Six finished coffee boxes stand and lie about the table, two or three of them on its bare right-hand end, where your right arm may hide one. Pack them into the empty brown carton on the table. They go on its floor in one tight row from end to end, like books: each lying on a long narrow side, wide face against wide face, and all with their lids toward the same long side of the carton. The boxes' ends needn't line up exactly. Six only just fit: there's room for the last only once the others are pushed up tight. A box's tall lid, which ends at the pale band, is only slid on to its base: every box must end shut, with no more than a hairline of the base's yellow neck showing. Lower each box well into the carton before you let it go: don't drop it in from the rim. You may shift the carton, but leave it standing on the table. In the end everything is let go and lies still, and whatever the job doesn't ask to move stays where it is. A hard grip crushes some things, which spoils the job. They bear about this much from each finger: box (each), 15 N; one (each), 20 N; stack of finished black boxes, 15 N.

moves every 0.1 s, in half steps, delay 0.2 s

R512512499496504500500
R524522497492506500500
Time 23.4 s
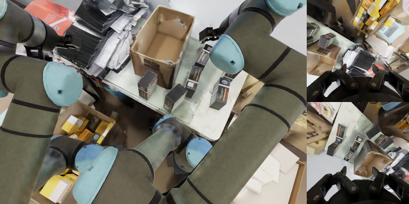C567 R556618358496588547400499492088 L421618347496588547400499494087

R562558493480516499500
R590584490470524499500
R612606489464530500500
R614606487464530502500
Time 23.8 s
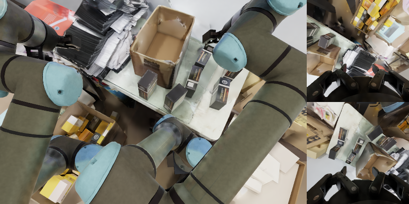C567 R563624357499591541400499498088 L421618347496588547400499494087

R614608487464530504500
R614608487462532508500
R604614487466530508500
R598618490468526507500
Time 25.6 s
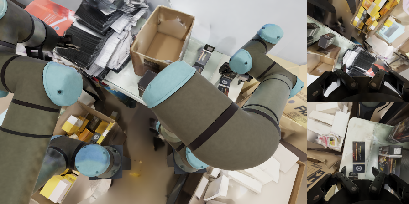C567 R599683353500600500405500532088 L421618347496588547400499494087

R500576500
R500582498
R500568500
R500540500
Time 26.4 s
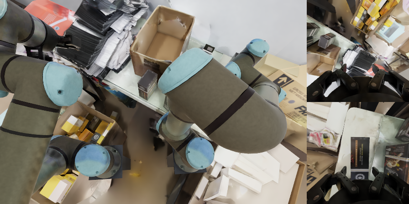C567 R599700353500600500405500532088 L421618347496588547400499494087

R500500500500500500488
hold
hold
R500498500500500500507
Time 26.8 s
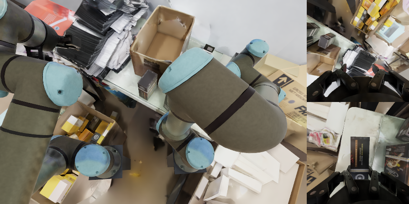C567 R599700353500600500405500532060 L421618347496588547400499494087

R500496500500500500507
R500498500500500500507
hold
R500502500500500498493
R500502500500500500493
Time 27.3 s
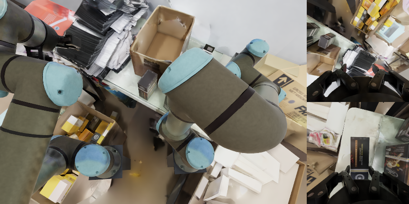C567 R599700353500600500405500532067 L421618347496588547400499494087

R500502500500500500493
hold
hold
hold
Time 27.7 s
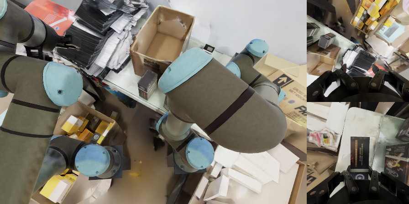C567 R599700353500600500405500532060 L421618347496588547400499494087

R500500500500500500507
R500498500500500500507
R500498500500500500507
hold
R500500500500500500492
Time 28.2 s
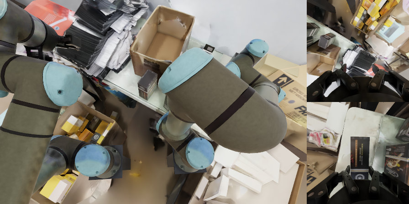C567 R599700353500600500405500532067 L421618347496588547400499494087

R500500500500500500492
R500502500500500500492
hold
hold
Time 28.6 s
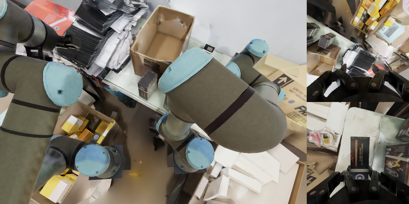C567 R599700353500600500405500532060 L421618347496588547400499494087

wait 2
R500488500
R498476498
R500428500
R500392500
R494358506502504498500
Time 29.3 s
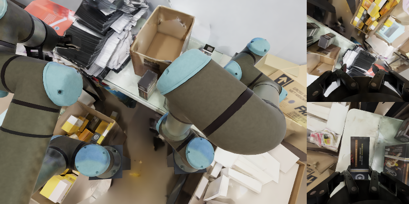C567 R599697353499600499405500532060 L421618347496588547400499494087

R482354509502510500500
R451358526500528500500
R426366537500542500500
R402378548500554498500
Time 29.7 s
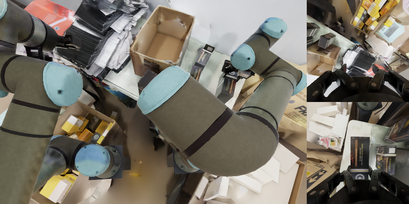C567 R598677353500600500406500534060 L421618347496588547400499494087

R400380549502558498500
R396386551500560500500
R396384551500558500500
R390396553500562500500
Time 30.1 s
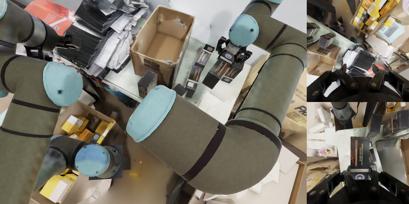C567 R582654361500600500421500561060 L421618347496588547400499494087

R384404555500566500500
R375440560500572500500
R367466564500574500500
R363492566500578500500
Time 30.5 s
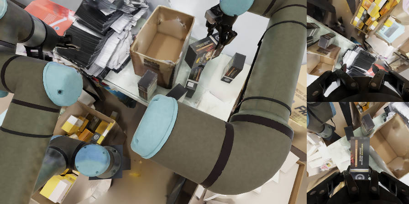C567 R560633372500600500456500590060 L421618347496588547400499494087

R363494566500578500500
R365506564500576500500
R365512564502576500500
R392542553502562500500
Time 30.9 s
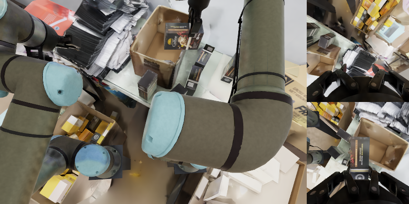C567 R536630384500600500504500600060 L421618347496588547400499494087

R416566542500548500500
R457562518500522500500
R478538507500510500500
R498512500
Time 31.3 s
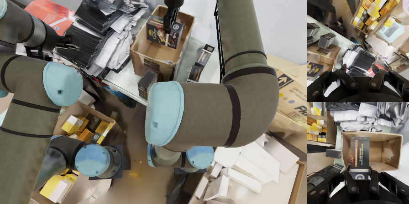C567 R517638393500600500540500592060 L421618347496588547400499494087

hold
hold
hold
R498514498500498500500
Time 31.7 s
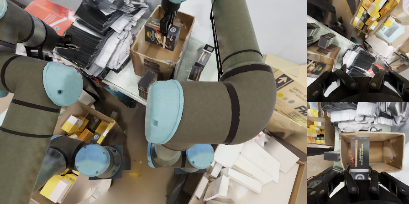C567 R516641393500600500542500591060 L421618347496588547400499494087

R496528498500496500500
R496566498
R498592500
R500616498
R500618498
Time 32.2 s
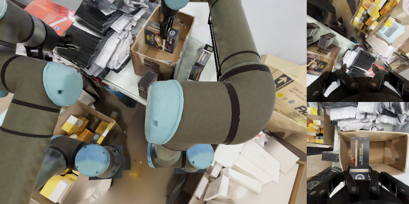C567 R516649393500600500541500591060 L421618347496588547400499494087

R500618498
R500618500
R500618500
R500618500
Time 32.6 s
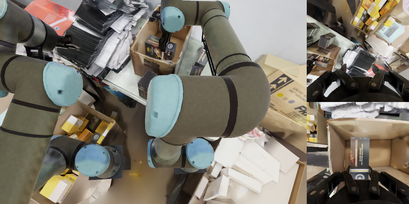C567 R516670393500600500540500591060 L421618347496588547400499494087

R500602500
R500586498
R500552500
R500528498
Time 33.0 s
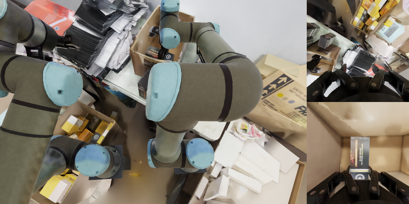C567 R516690393500600500540500591060 L421618347496588547400499494087

R500508500500500500508
R500506498500500500508
R500502500500500500508
hold
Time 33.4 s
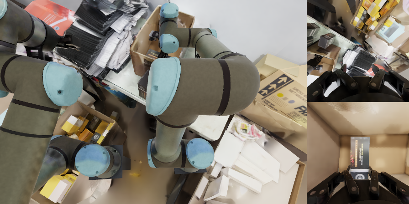C567 R516695393500600500540500591063 L421618347496588547400499494087

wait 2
R500488500
R500476500
R500430500
R500392502
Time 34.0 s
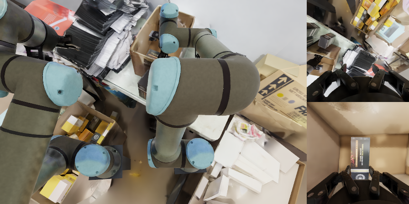C567 R516695393500600500540500591068 L421618347496588547400499494087

R508358504500494500500
R516354505500488500500
R555364514500464500520
R587380522502446500520
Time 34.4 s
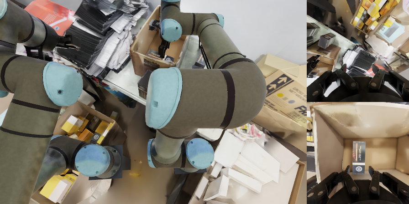C567 R516676393500600500539500592068 L421618347496588547400499494087

R626424532500424500520
R636456536500416500508
R646488537500408500500
R644496536500410500500
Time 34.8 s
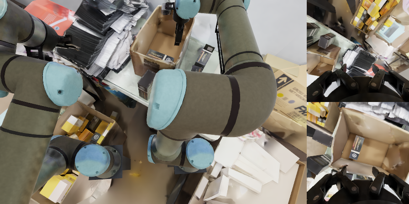C567 R533657398500600500503500600088 L421618347496588547400499494087

R644516536500410500500
R644530538500410500500
R632566534500418500500
R622590531500426500500
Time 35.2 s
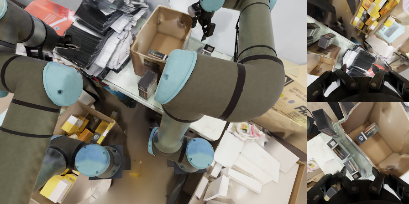C567 R559657404500600500448500585088 L421618347496588547400499494087

R587606522500446500500
R567606515500458500500
R530572507500480500500
R514544501500492502500
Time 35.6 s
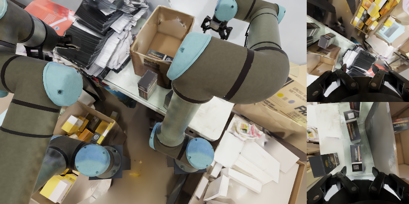C567 R578671409500600500418500557088 L421618347496588547400499494087

R500512500
R500508500
hold
hold
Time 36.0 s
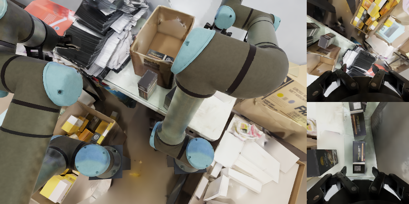C567 R582681410500600500413500550088 L421618347496588547400499494087

R500510500
R498520500
R498550500
R498570500
R498580500
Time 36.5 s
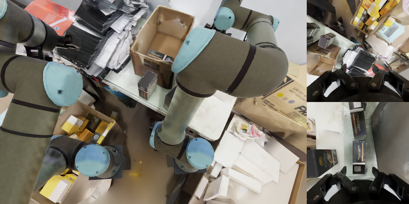C567 R582683410500600500413500550088 L421618347496588547400499494087

R498572500
R498546500
R498526498
R498508498500500498472
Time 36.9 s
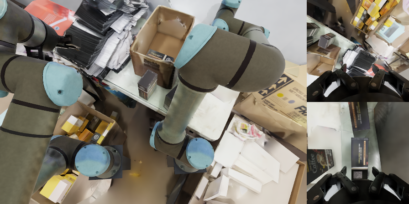C567 R582696410500600500413500550088 L421618347496588547400499494087

R498506498498500500472
R498502500498500500472
R498502500500498500488
hold
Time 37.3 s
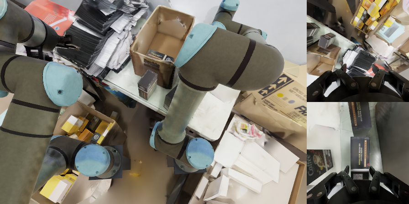C567 R582698410500600500413500550072 L421618347496588547400499494087

hold
hold
hold
R498486498
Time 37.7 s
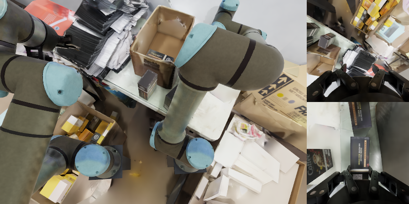C567 R582698410500600500413500549060 L421618347496588547400499494087

R498472498
R500422500
R500382502
R500346502
R500342502
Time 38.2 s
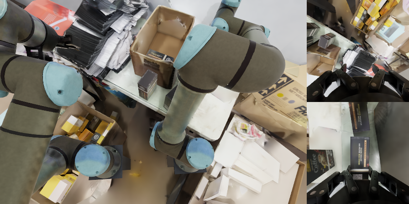C567 R582690410500600500413500549060 L421618347496588547400499494087

R500340502
R498340502
R482342501500512500500
R466342500500524500500
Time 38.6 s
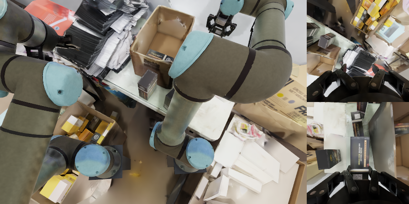C567 R582662410500600500413500549060 L421618347496588547400499494087

R426366499500554500500
R398388499500574500500
R372436500500590500500
R370468500500592500500
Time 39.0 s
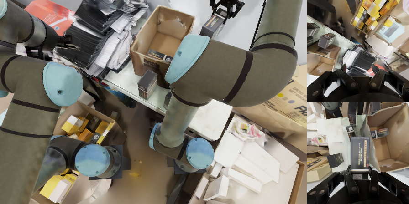C567 R573636410500600499426500567060 L421618347496588547400499494087

R366494498500596500500
R366496498500596500500
R366502498500596500500
R366506498500594500500
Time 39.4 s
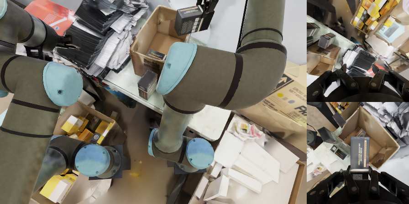C567 R550630410500600499476501597060 L421618347496588547400499494087

R390538499500578500500
R412568498500562500500
R454566498500532500500
R478540499500514500500
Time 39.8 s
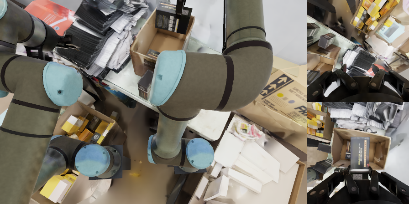C567 R528634410500600500531500595060 L421618347496588547400499494087

R498514500
R498506500
hold
hold
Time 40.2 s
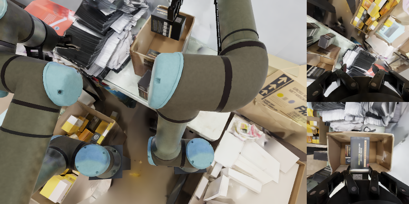C567 R524641410500600500540500592060 L421618347496588547400499494087

R498512500
R498522500
R498560498
R498586498
R500608498
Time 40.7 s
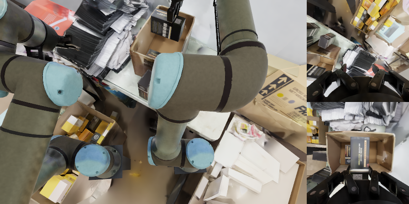C567 R523643410500600500540500592060 L421618347496588547400499494087

R500608500
R500612500
R500612500
R500610500
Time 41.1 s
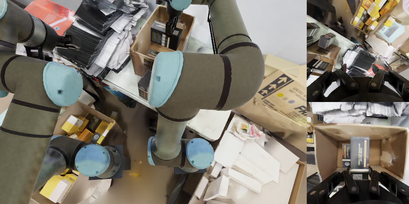C567 R523663410500600500540500592060 L421618347496588547400499494087

R500608500
R498594490
R493578482
R484546467
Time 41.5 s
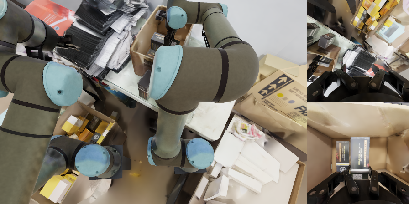C567 R523682410500600500540500592060 L421618347496588547400499494087

R480526459
R478506449
R478500451
R478498451
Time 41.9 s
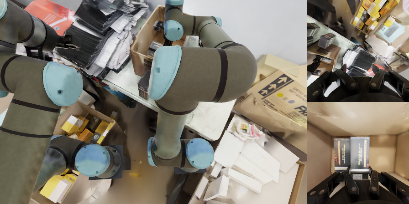C567 R521691404500600499540501592060 L421618347496588547400499494087

R478498453
R482498461
R487496471
R493498484
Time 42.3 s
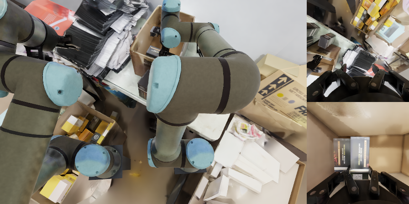C567 R517692396500600499540501592060 L421618347496588547400499494087

R496498490
R500498500
R500498502
R502496504
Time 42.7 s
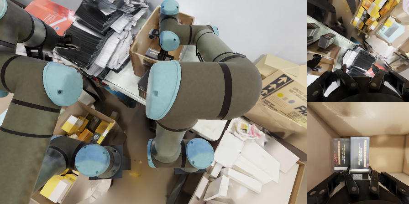C567 R515691392500600500540500592060 L421618347496588547400499494087

hold
R500498502500502500508
R500500502500502500508
R500500502500500500507
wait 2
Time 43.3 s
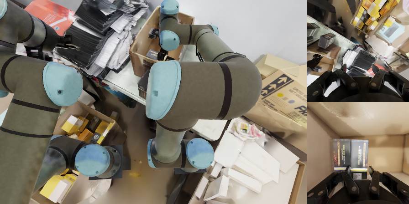C567 R515691392500600500541500591068 L421618347496588547400499494087

hold
hold
R500488500
R500478500
R502432498
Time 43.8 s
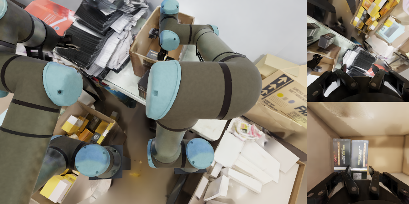C567 R515691393500600500540500591068 L421618347496588547400499494087

R502396498502502500500
R517364485502518500500
R531362475500534500500
R554364456500558500520
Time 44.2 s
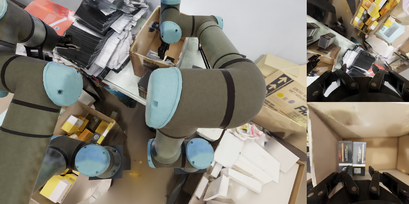C567 R516678392500600500542500591068 L421618347496588547400499494087

R564368445500570500520
R575398433502582500520
R579420430502584500508
R583470428500588500500
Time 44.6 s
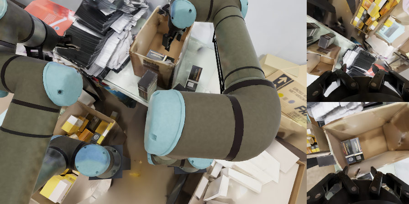C567 R525654384500600499571501570084 L421618347496588547400499494087

R583500428500588500500
R579556428500588500500
R577586430502586500500
R571618435500578500500
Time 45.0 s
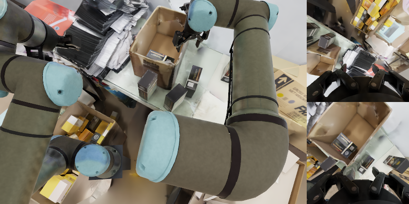C567 R540649371500600500598500522088 L421618347496588547400499494087

R567622441500572500500
R544614458500548500500
R529600473500532500500
R510562490500510500500
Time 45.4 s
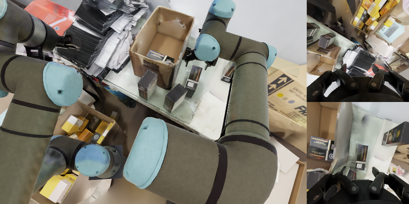C567 R553669360500600500596500474088 L421618347496588547400499494087

R504536496
R500508500
R500506500
hold
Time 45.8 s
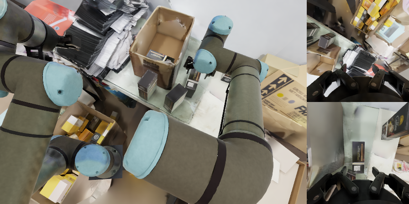C567 R555680357500600500594500465088 L421618347496588547400499494087

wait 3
R498512498
R496522498
R496554498
R498576500
